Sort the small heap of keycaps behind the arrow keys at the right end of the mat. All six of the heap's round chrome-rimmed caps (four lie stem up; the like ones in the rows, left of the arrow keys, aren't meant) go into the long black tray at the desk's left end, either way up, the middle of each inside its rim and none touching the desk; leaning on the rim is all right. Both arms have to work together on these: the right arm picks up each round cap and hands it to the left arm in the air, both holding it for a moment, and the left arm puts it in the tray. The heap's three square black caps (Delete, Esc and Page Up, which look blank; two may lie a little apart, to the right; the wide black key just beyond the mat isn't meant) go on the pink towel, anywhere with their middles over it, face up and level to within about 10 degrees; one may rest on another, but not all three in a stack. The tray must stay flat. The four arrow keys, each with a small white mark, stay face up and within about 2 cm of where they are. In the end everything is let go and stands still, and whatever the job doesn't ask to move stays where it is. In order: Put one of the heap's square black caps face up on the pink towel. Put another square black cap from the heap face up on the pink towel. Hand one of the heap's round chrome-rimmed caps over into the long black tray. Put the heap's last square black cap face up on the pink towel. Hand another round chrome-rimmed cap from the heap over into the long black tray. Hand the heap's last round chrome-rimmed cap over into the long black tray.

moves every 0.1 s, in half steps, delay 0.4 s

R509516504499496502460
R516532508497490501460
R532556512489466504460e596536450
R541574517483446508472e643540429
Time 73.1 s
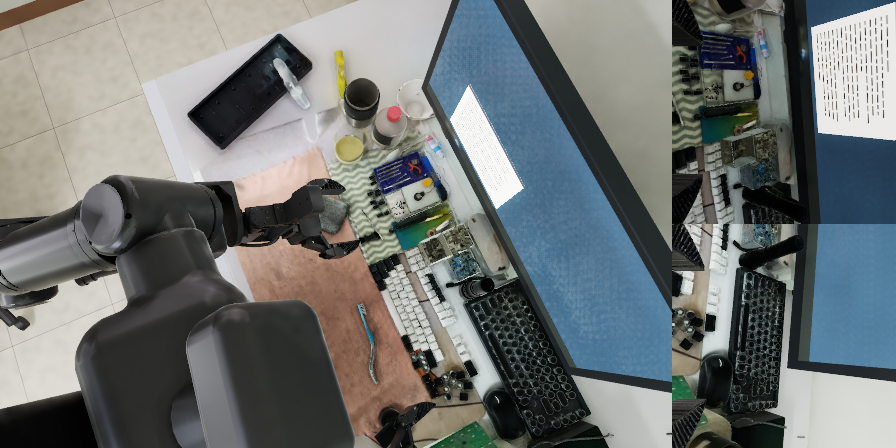C577 R556746208569557544553500415106e444677138 L511747310579558520526498403105e385679272

R558582513479434508489
R559586516478428510500
R560586514478430510500
R560584514479432508500
R551572515482446505500
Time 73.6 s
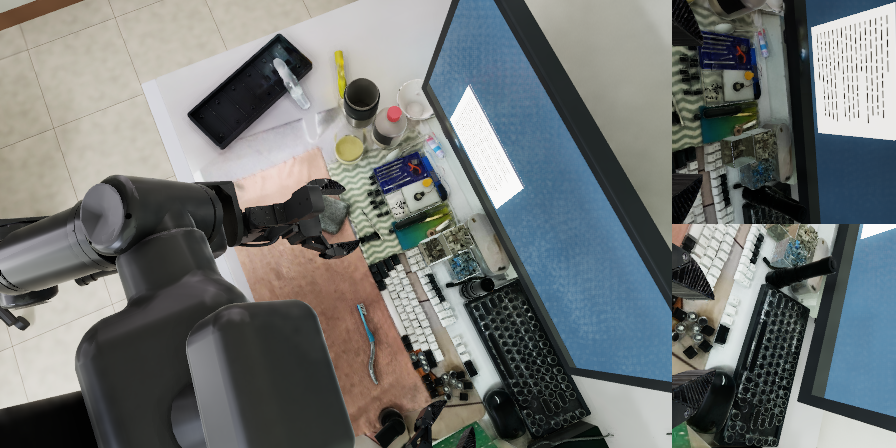C577 R561759212551564557575499434062e465684130 L511747310579558520526498403105e385679272

R545562512487460505500
R528542511494480504500
R522528506
R505514504
R499506502
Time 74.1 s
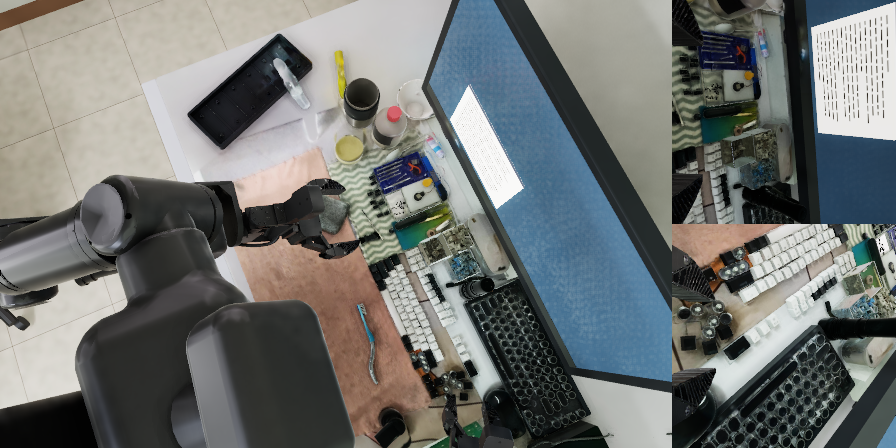C577 R572780216509578562599500486061e504689129 L511747310579558520526498403105e385679272

hold
hold
R499506502500498500466
R497512501500498500466
R498512499500500500474
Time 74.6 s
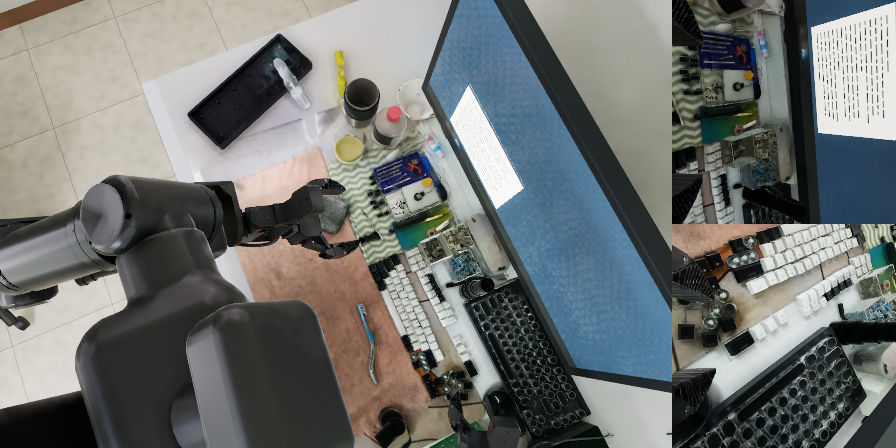C577 R575785216505579561600500491061e511692133 L511747310579558520526498403105e385679272

R498512499500500500490
R500514500
R500514500
R500514500
R500514500
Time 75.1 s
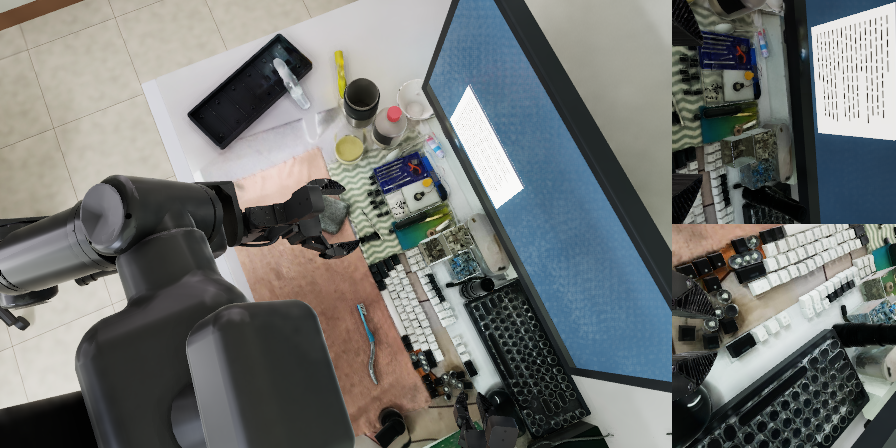C577 R574787217505579561600500492029e511692134 L511747310579558520526498403105e385679272

R499514502
R499514502
R500514500
R500514500
R502514501
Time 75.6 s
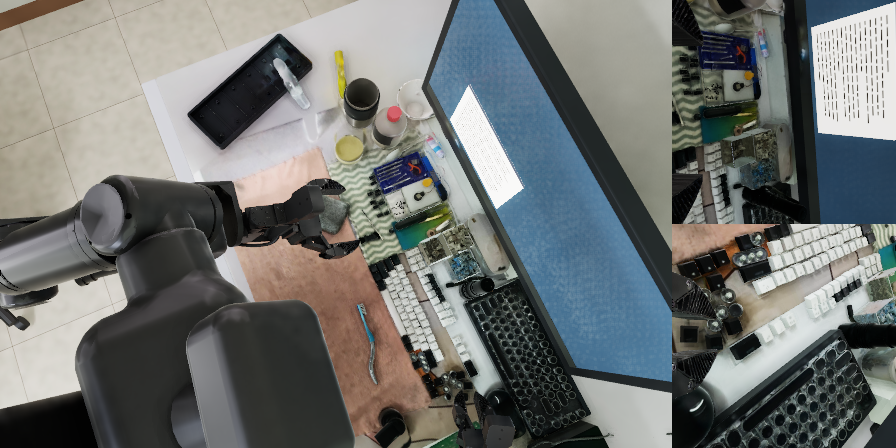C577 R574790216505579561600500492027e511694136 L511747310579558520526498403105e385679272

R502514501
R500510500
R500506500
hold
R502504501
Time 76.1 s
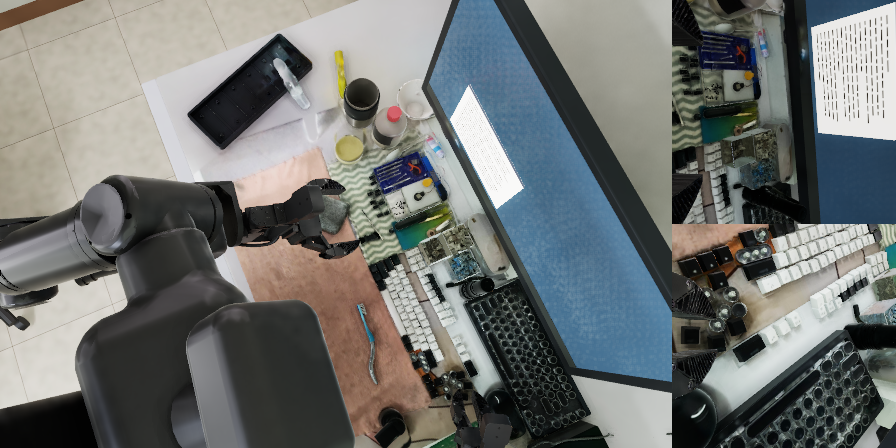C577 R574793217505579561600500492027e511695138 L511747310579558520526498403105e385679272

R502504501
R502504501
R502504501
R500504500
R500504500
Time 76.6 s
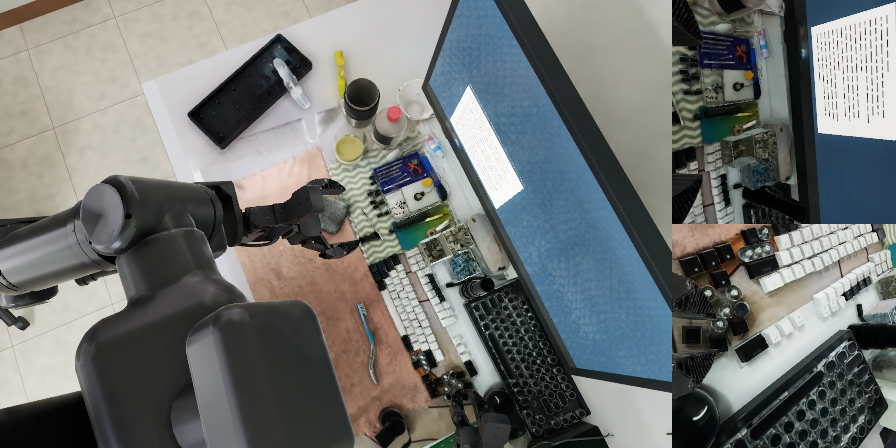C577 R574795216505579561600500492027e511695139 L511747310579558520526498403105e385679272

R500504500
R502504501
R502504501
R502504501
R500504500
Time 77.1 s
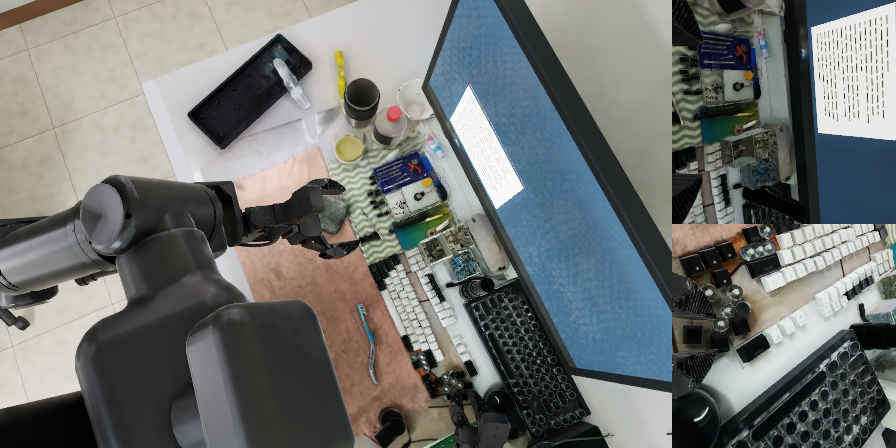C577 R574796216505579561600500492027e511696139 L511747310579558520526498403105e385679272

R498506499
R498508499
R500500500
R500500500
hold
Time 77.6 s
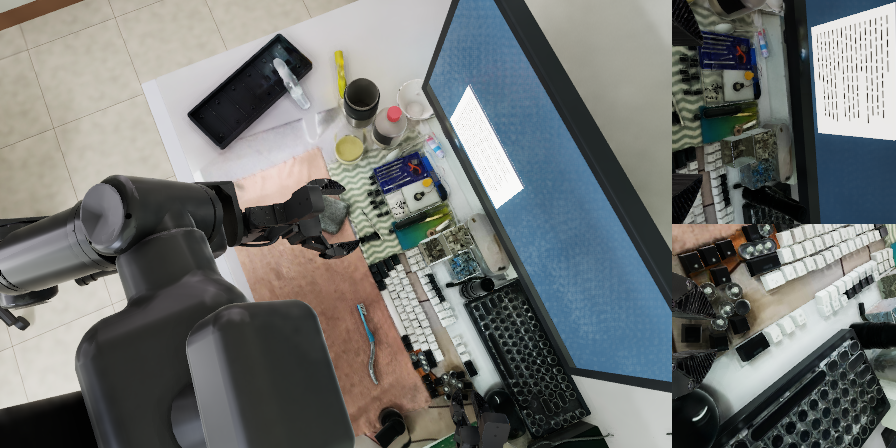C577 R574796217505579562600500492027e512696140 L511747310579558520526498403105e385679272

hold
hold
R500500500501500498473
R500500500501500498473
R499500497500500500481
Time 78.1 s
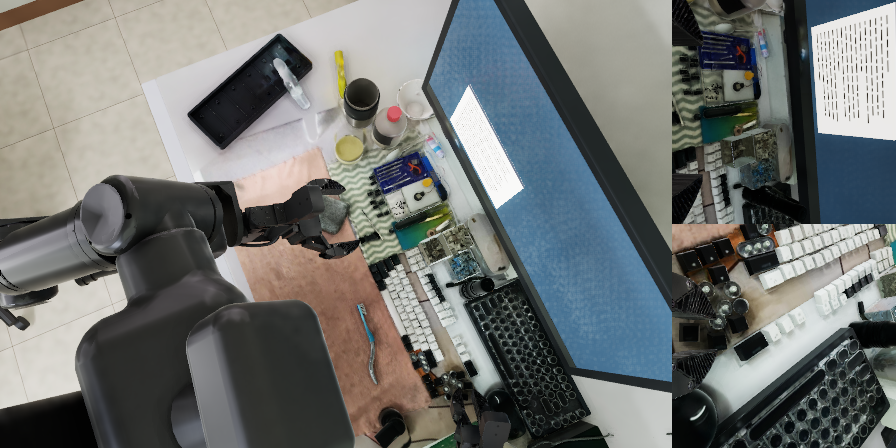C577 R575796217505579562600500492027e512696140 L511747310579558520526498403105e385679272

R499500497500500500484
R499500497500500500484
R500500500500500500484
hold
hold
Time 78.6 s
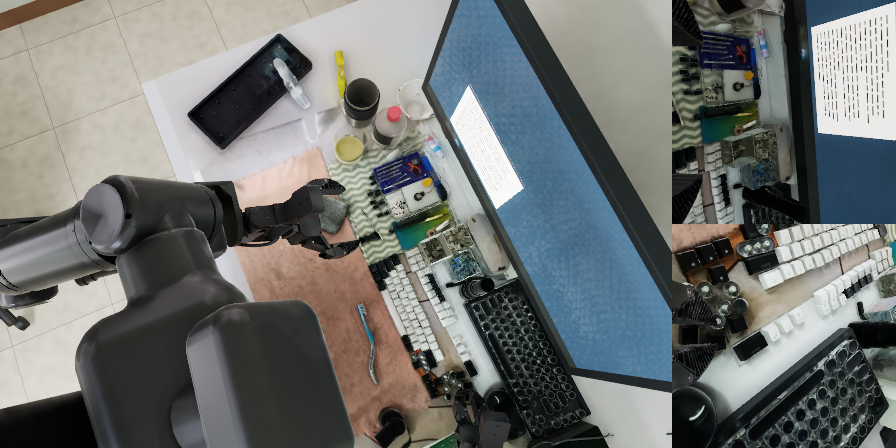C577 R575796217505578562600500492017e512696140 L511747310579558520526498403105e385679272

R500492500
R500486500
R500470500
R497460501
R460460524500524500490
R424466544502546501490
R382480565505560504490
R378490565503572503490
R374500567505572504490
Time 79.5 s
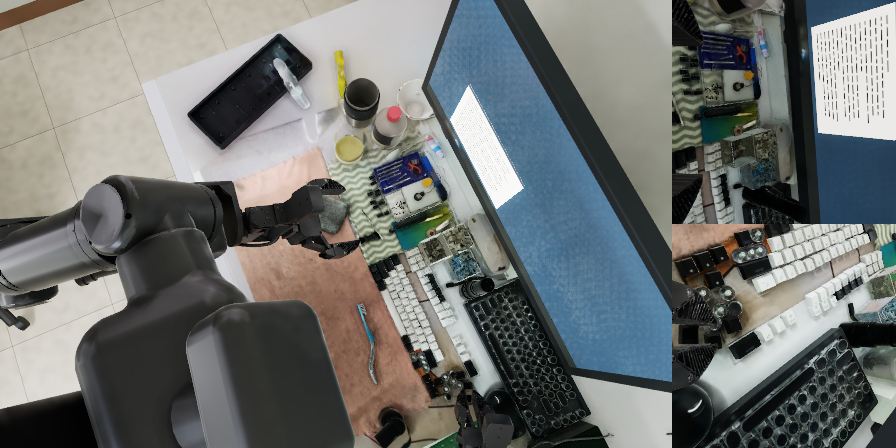C577 R575790217509579561599499488017e508695137 L511747310579558520526498403105e385679272

R380508564505570504490
R408528548503548503490
R431544539503526503490
R470544513499510502490e511506505
R486532507e534508483
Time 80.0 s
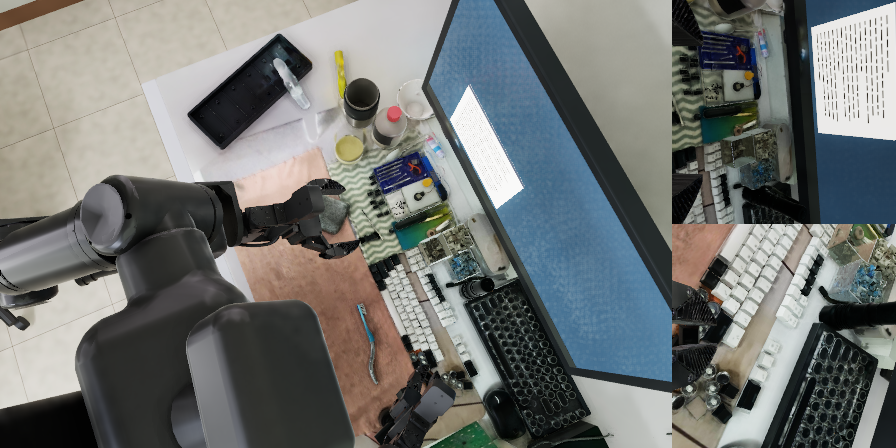C577 R551787230542578546575498434017e475700144 L511747310579558520526498403105e385679272

R507512499
R505502504
hold
hold
hold
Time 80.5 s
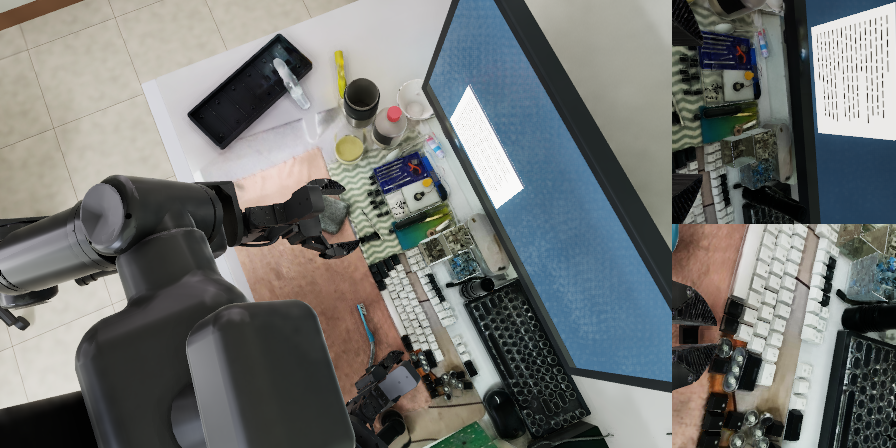C577 R539795236548579539563500422016e465700153 L511747310579558520526498403105e385679272

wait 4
R499500502500500500514
R499500502500502500510
R500500500500502500508
Re524500482
R500484500e526498472
R503470499
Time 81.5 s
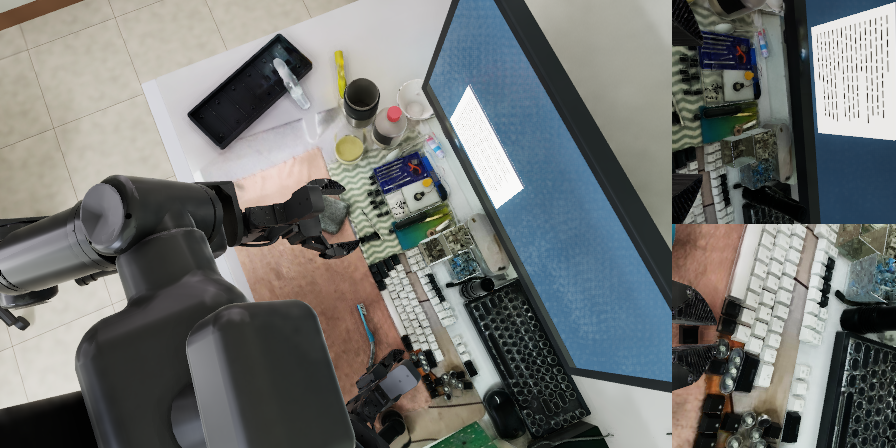C577 R540796236548578539563500422020e466701153 L511747310579558520526498403105e385679272

R535462490502514501500
R568466472502530501500
R608478457501550498500
R625490454500560500500e526528558
R620500454502560501500e544532558
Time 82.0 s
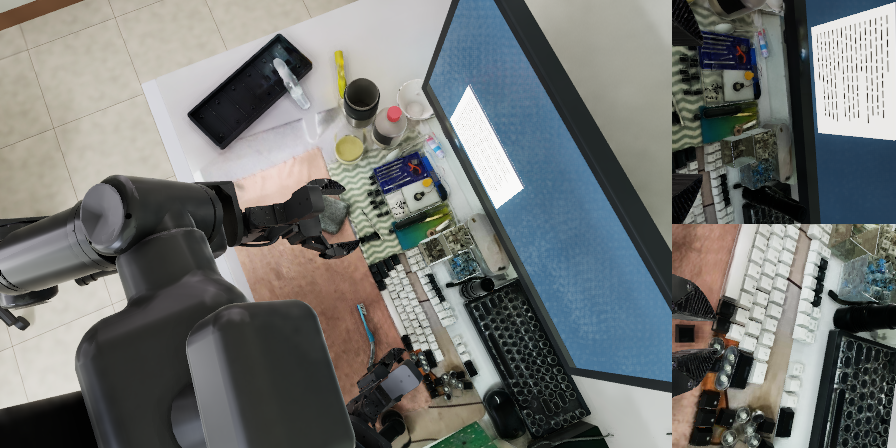C577 R540793236549578539563500422025e468701150 L511747310579558520526498403105e385679272

R619502456501556498500
R589504469500540500500
R570502477502526501500e552516522
R542506484500514500500e549508490
R527508490
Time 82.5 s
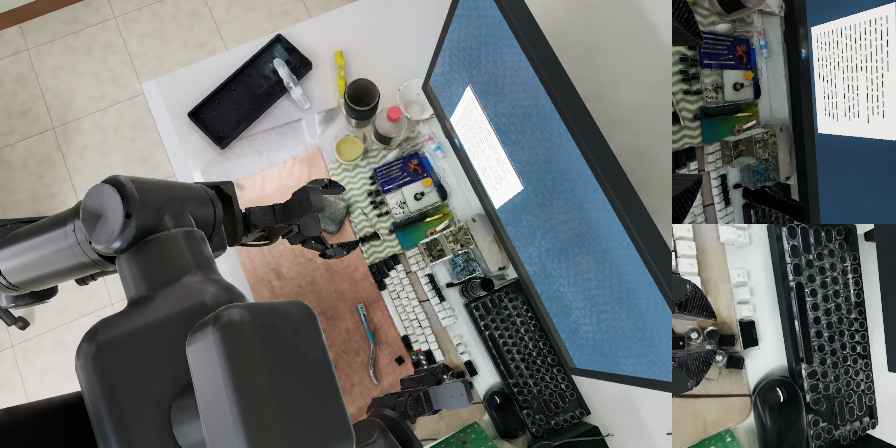C577 R567789225561578513521500402025e472706161 L511747310579558520526498403105e385679272

R506506501
hold
hold
hold
R500506500501498503500
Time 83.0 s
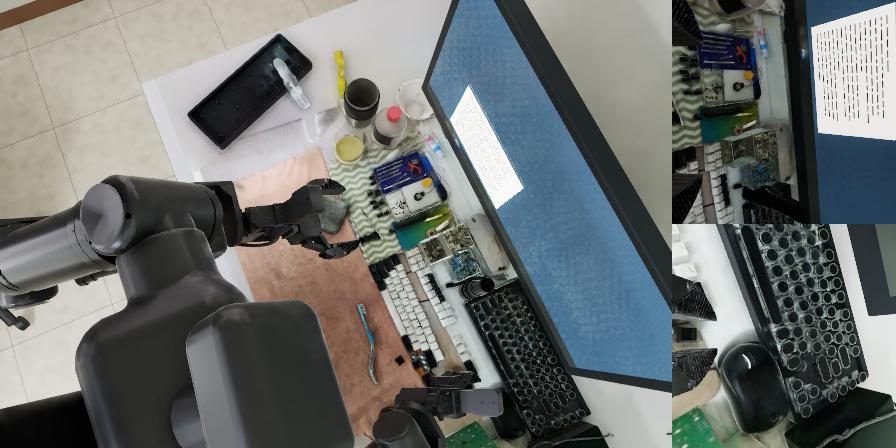C577 R580791220562578503505500400025e480709167 L511747310579558520526498403105e385679272

R501512498
R501510498
R498510499500498500500e529498470
R500512500e536496464
R500514496
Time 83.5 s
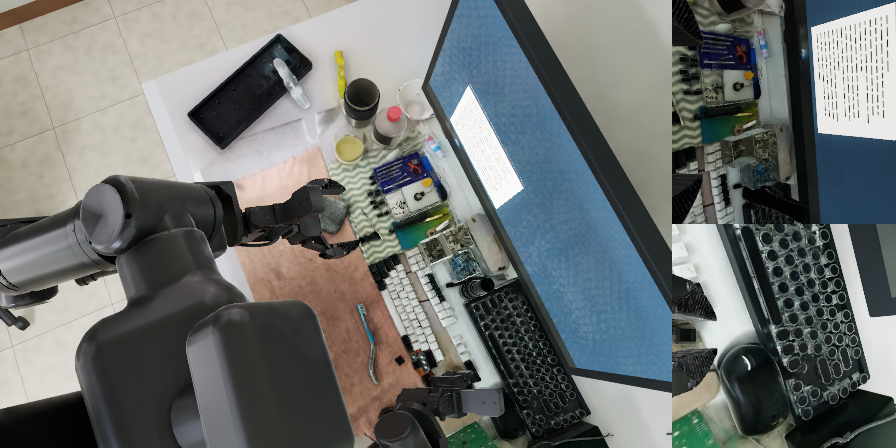C577 R580791221562579504506501400025e481709166 L511747310579558520526498403105e385679272

R499512502
R500512500e521498488
R500510500e525498483
R501508498
R497504501
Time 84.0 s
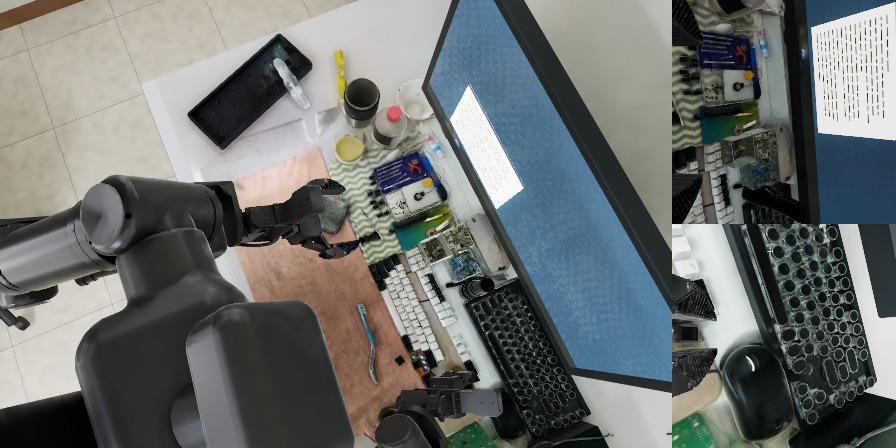C577 R580794220562579505507501400025e486708162 L511747310579558520526498403105e385679272

hold
hold
hold
R498502499500500500475
R499502497500500500475
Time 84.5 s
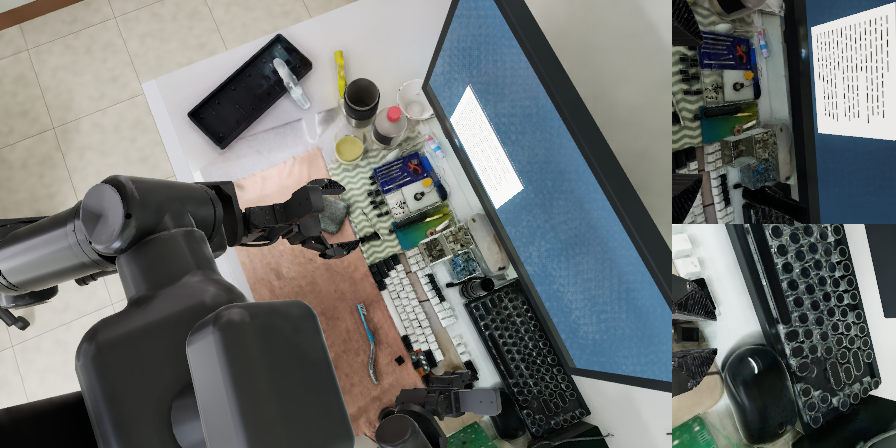C577 R580796221562579505507501400025e489708160 L511747310579558520526498403105e385679272

R499502497500500500483
R498500499500500500484e510498493
R498500499499500502484e510498493
R502500501497498501484
hold
hold
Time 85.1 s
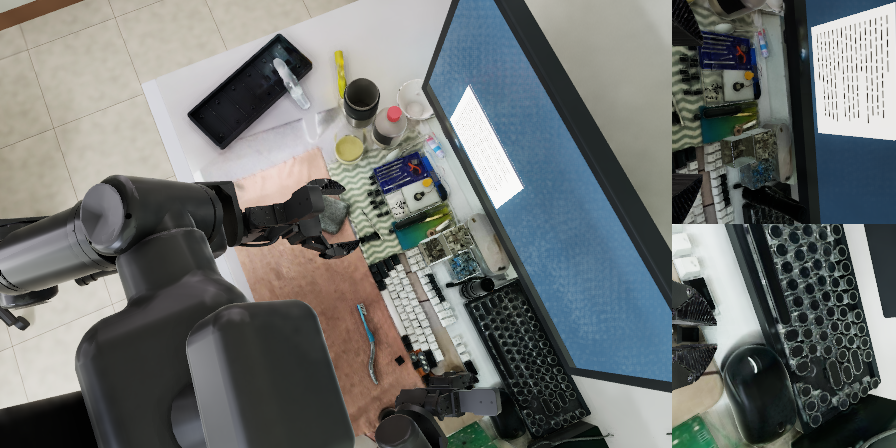C577 R580796220562579505507501400016e489708160 L511747310579558520526498403105e385679272

hold
hold
hold
hold
R500494500
R501486498
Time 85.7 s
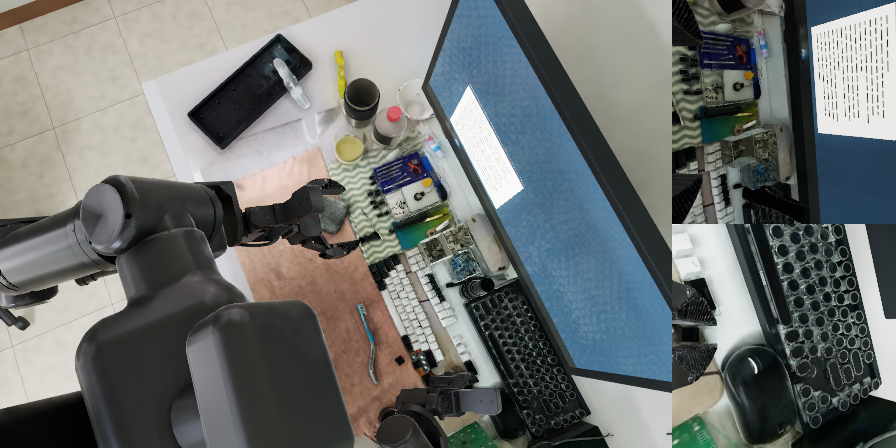C577 R580796221561579505508500400016e490708159 L511747310579558520526498403105e385679272

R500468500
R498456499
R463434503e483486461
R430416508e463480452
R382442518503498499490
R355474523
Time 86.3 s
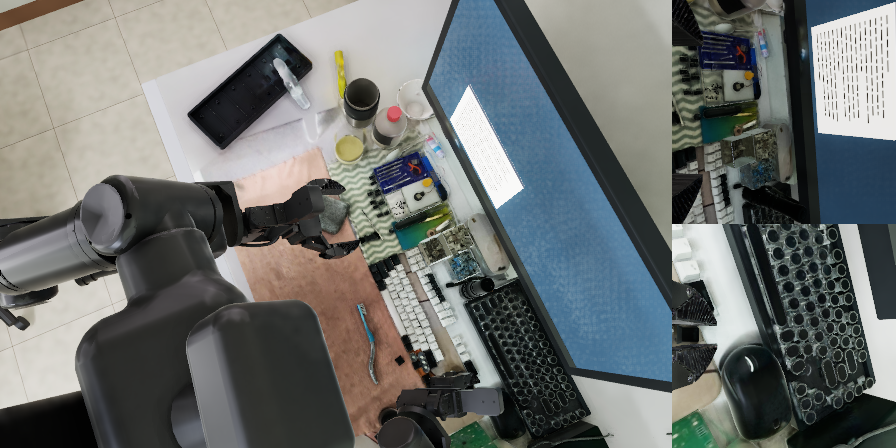C577 R580792221561579505508500400016e489707157 L511747310579558520526498403105e385679272

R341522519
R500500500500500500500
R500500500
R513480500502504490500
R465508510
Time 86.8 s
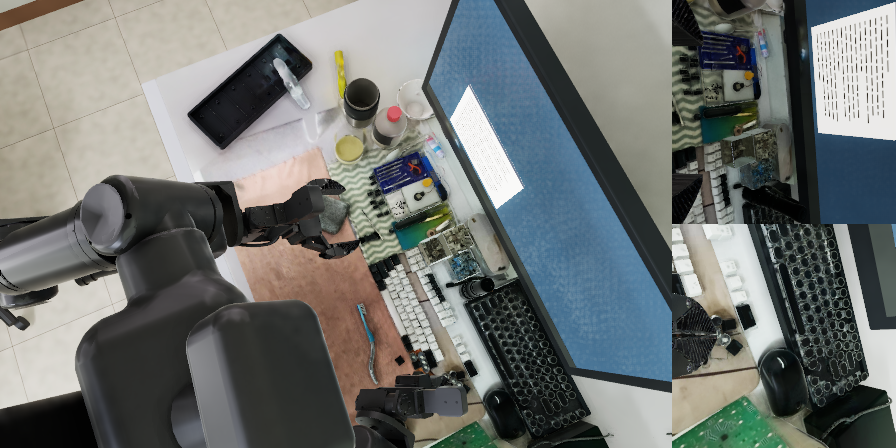C577 R557779223563578504507500400000e478703150 L511747310579558520526498403105e385679272

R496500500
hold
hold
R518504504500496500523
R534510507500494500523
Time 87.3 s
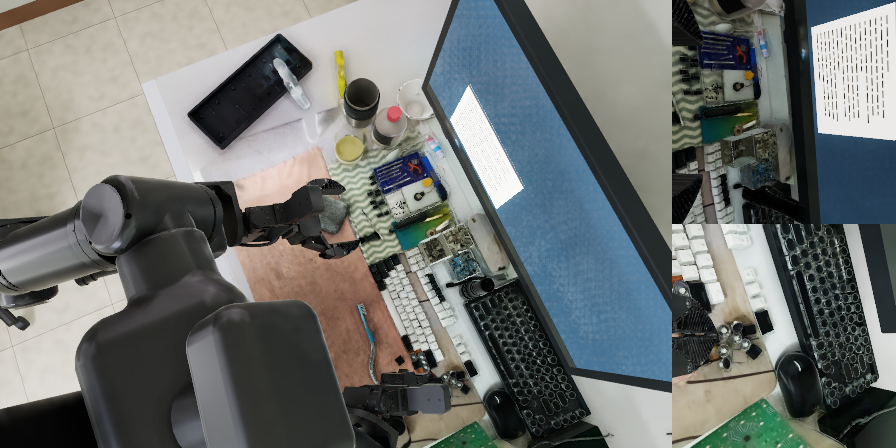C577 R554780223563578505507500400000e475702149 L511747310579558520526498403105e385679272

R575520510497484501519
R602528514499476502508
R609526508498478499500
R588530505498484499500
R548526505498492499500
R521522498
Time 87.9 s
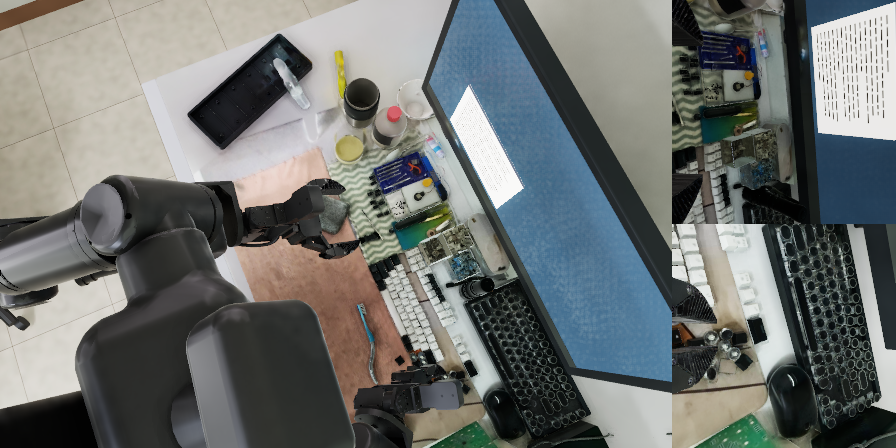C577 R562784226560579511516501401021e481704150 L511747310579558520526498403105e385679272

R501514503
R500504504
R502498505
hold
hold
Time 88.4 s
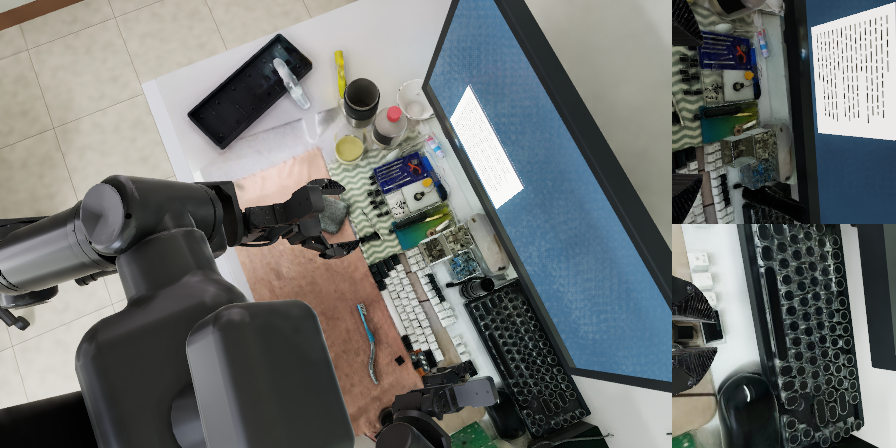C577 R576790227560579515525500403023e494705152 L511747310579558520526498403105e385679272

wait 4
R500506500
R500512500
R500510500
R500510500
R502512501
R500512500
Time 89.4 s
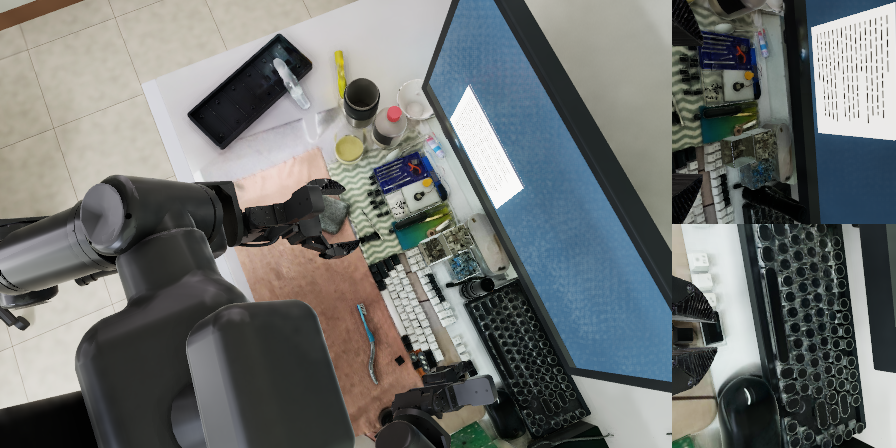C577 R576791227560579515525500403023e494706153 L511747310579558520526498403105e385679272

R500512500
R500512500
R499510502
R499508502
hold
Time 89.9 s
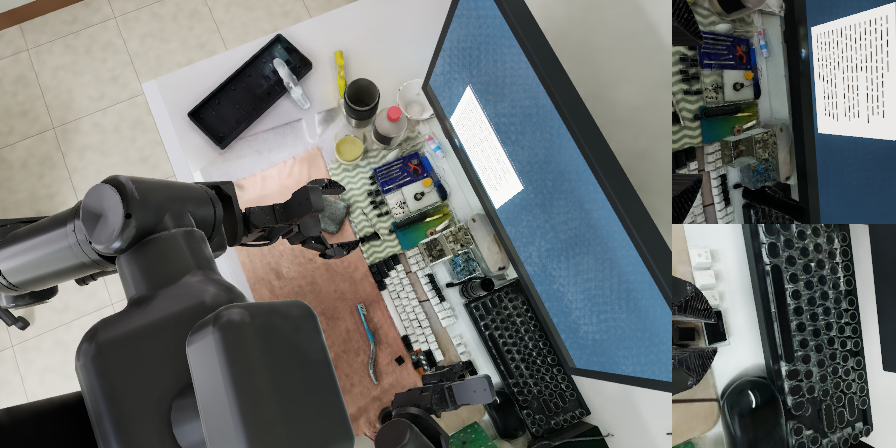C577 R576794227559579515525500403023e494706154 L511747310579558520526498403105e385679272

hold
hold
hold
R500498500500500500477
R500498500500500500477
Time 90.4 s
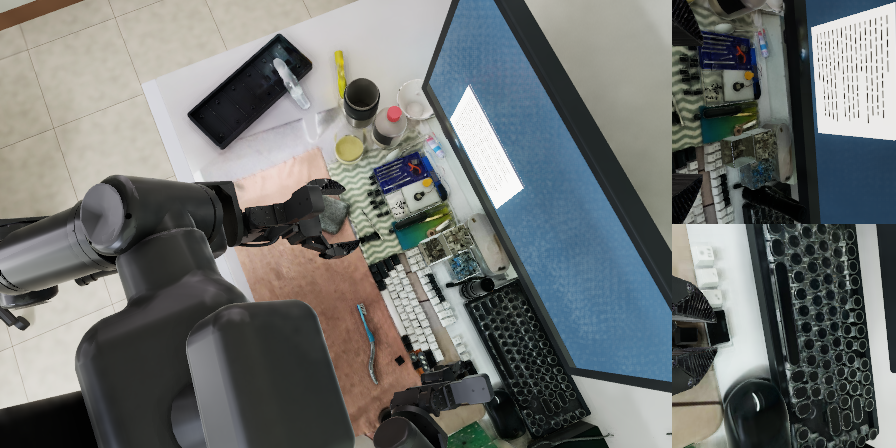C577 R576796227559579515525500403023e494706155 L511747310579558520526498403105e385679272

R500498500500500500485
R501500498500500500484
R501500498500500500484
hold
R503496499
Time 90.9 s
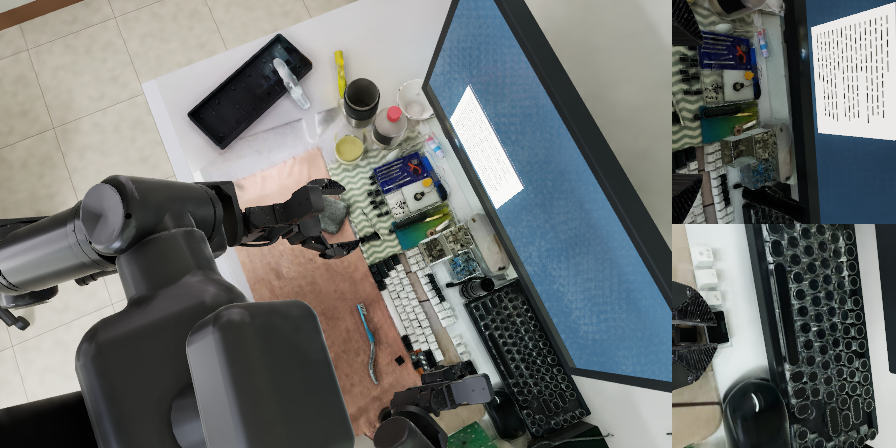C577 R576796227560579515525500403016e494706155 L511747310579558520526498403105e385679272

R506490501
R504474500
R503458499
R452458493500512500490
R404464489500524500490
R362490494501530503490
R354504492501532503490
R382534494502522505490
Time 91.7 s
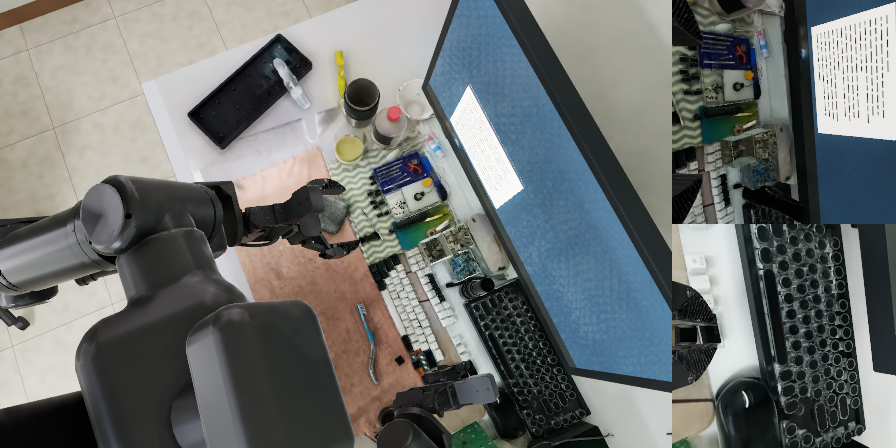C577 R577791228559579516525500403016e494706154 L511747310579558520526498403105e385679272

R420552496503514503490
R466546493499506502490e505504504
R480536500e526506497
R504512500
R502504501
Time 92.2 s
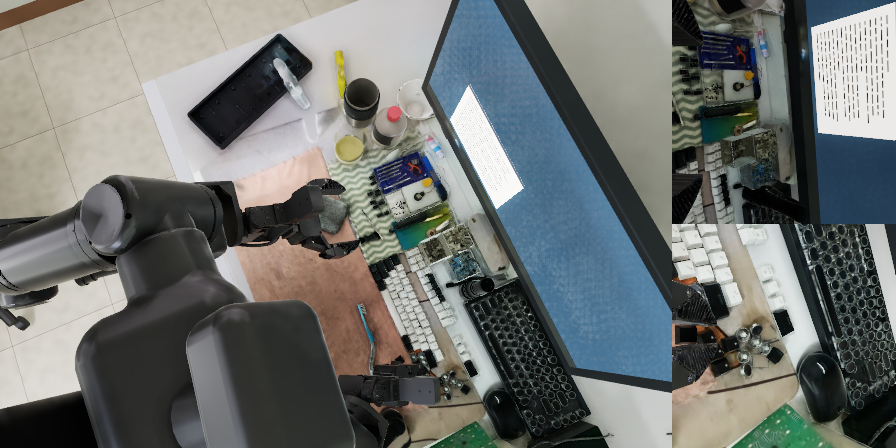C577 R549789225562578501500500400016e472704155 L511747310579558520526498403105e385679272

hold
hold
hold
R501502498500500500514
R500500500500500500510
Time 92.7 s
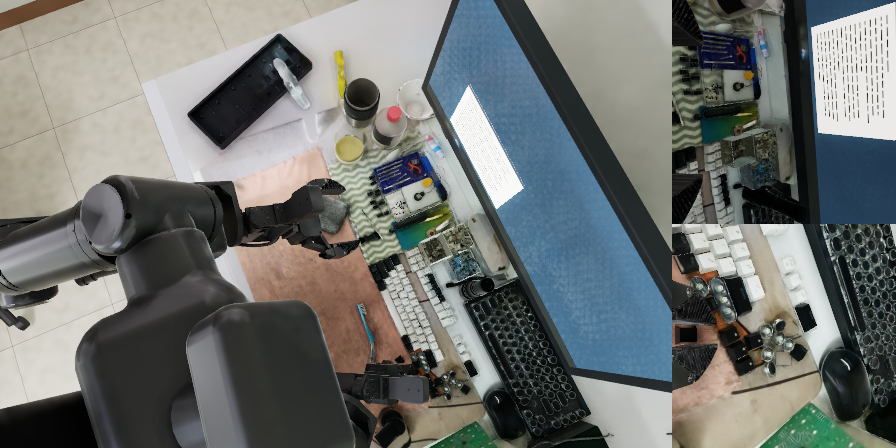C577 R546795225561579500499500400016e473704156 L511747310579558520526498403105e385679272

R500500500500500500508
Re519502491
R500484500e524500482
R502470501
R536464499501510498500
R570466491500522500500
R604478489501530498500
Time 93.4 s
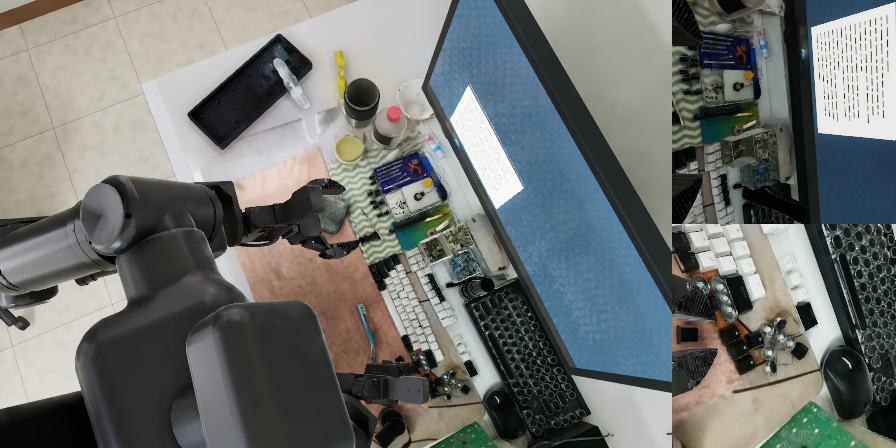C577 R546795224561579499498500400025e475705155 L511747310579558520526498403105e385679272

R617492490503534499500e561522550
R594506486500528500500e563518540
R579504490501518498500
R543508498500510500500
R525508498
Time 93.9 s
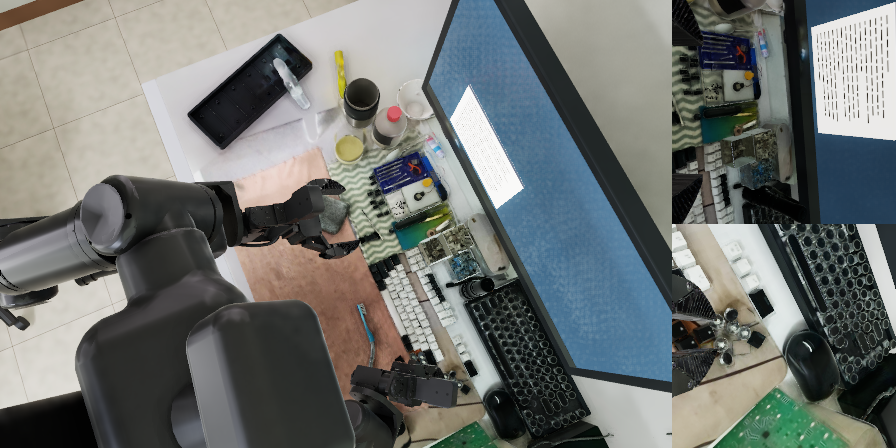C577 R558788222561579491487500401025e480706158 L511747310579558520526498403105e385679272

R506506501e520500496
Re515498491
hold
hold
hold
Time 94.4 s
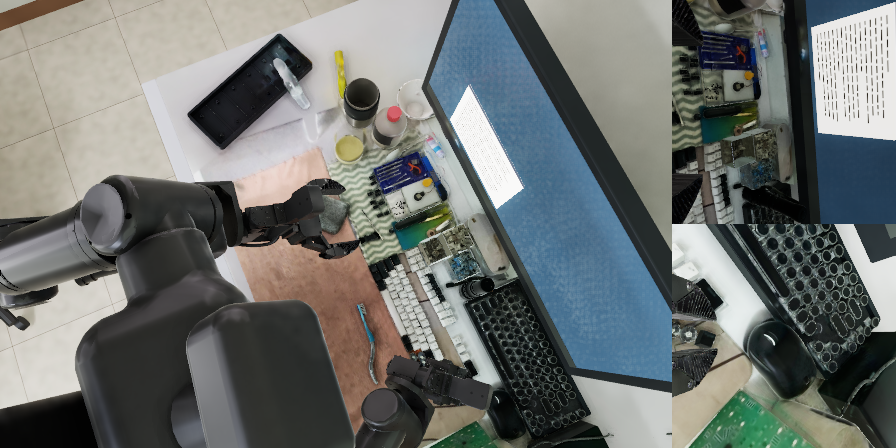C577 R574791220559579483472500404025e490709165 L511747310579558520526498403105e385679272

hold
hold
hold
R500506500
R498512499
R499510502
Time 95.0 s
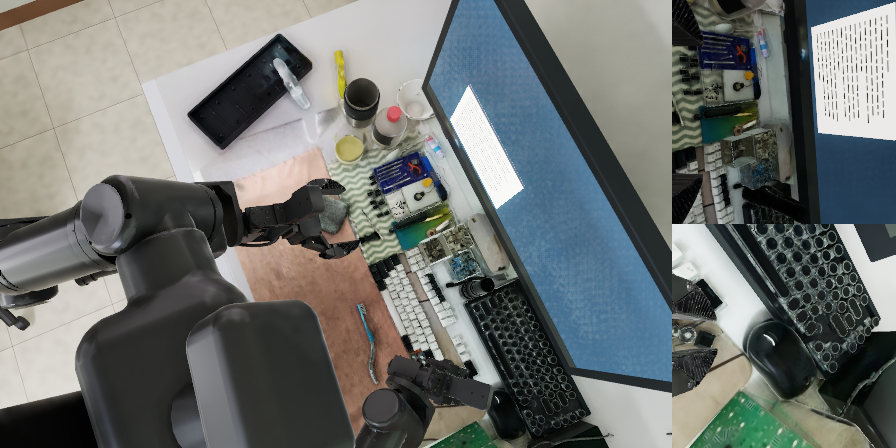C577 R574791220559579483472500404025e492709165 L511747310579558520526498403105e385679272

R498510504e516498494
R500512504e519498493
R502510501
R499510502
R499512502
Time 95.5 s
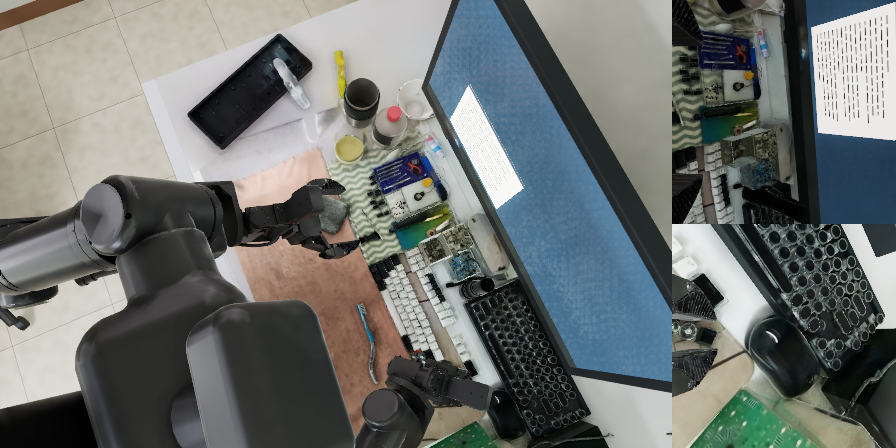C577 R574793220559579482472500404025e492709165 L511747310579558520526498403105e385679272

R498510504
R499506506e515498496
R500502504e516498494
hold
hold
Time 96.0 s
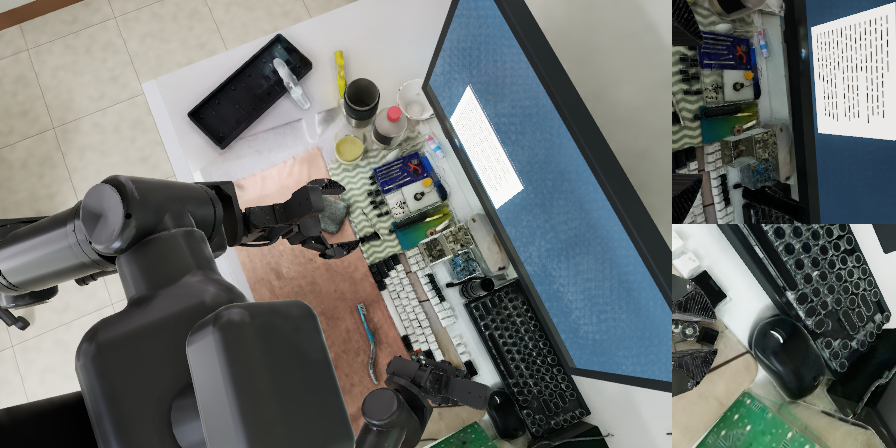C577 R574795219559579482472499404025e495709165 L511747310579558520526498403105e385679272

hold
hold
R500500500500500500475
R500500500500500500475
R500500500500500500483
R500500500500500500486
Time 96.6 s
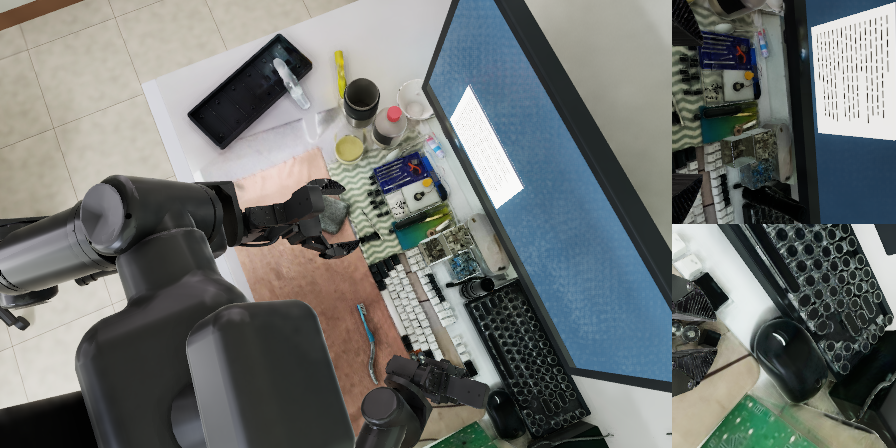C577 R574796220559579482472500404025e497709164 L511747310579558520526498403105e385679272

R500500500500500500486
R500500500500500500486
R502494501 L498494499496500500460
R504486502 L498488499492498498460
R503470503 L497482501479496497460e490492531
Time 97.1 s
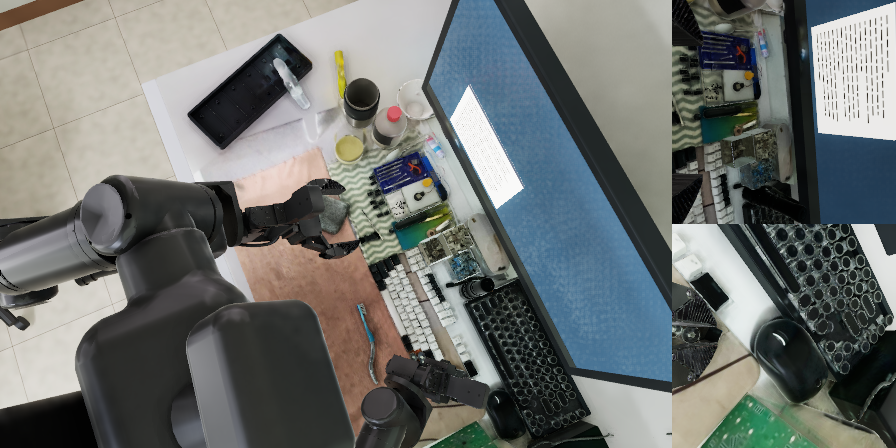C577 R574796220559579482472500404014e497709164 L511747310579558520526498403105e385678273

R502460505 L497484501469496497460e488492541
R480440528509490495490 L496482509465496495460
R457424551517482492490 L496482509455494492467
R436422567528464487490 L496482514451492493480e502506529
R432426576537448482490 L496482518450492494492e501506547
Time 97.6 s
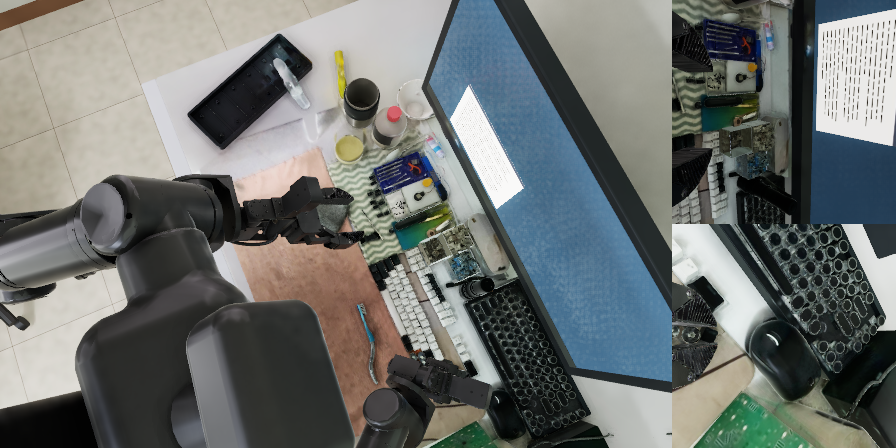C577 R574793220559579482472499404014e497709163 L511745308580558516528488405069e384678274

R423434570540444481490 L492488516452492495500
R424434573541444479490 L495486515451492493500
R423438570541446479490 L494488513448492494500e505506542
R426440569541446479490 L494490513448492494500e503500550
R427442568540446481490 L491494509449492496500
